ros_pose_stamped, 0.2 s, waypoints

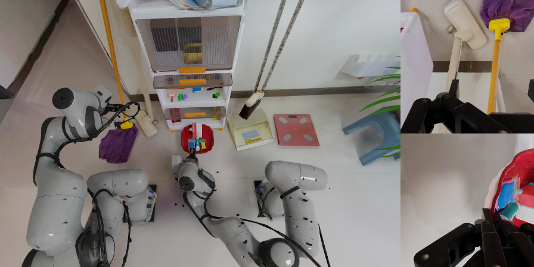R 221 65 104, 71 -6 -70, 70 -7 71, 6. L 349 443 399, 50 0 -87, 0 100 0, 89. Camera -198 22 1136, 47 0 -88, -4 -100 -2
right_pose: {position: {x: 0.2211, y: 0.0648, z: 0.1042}, orientation: {x: 0.683, y: 0.622, z: 0.259, w: 0.283}}
right_gripper: {position: 0.0062}
left_pose: {position: {x: 0.3488, y: 0.4427, z: 0.3987}, orientation: {x: 0.001, y: 0.967, z: 0.002, w: 0.256}}
left_gripper: {position: 0.0888}

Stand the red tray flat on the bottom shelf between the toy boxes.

right_pose: {position: {x: 0.2238, y: 0.0655, z: 0.1035}, orientation: {x: 0.682, y: 0.621, z: 0.260, w: 0.285}}
right_gripper: {position: 0.0001}
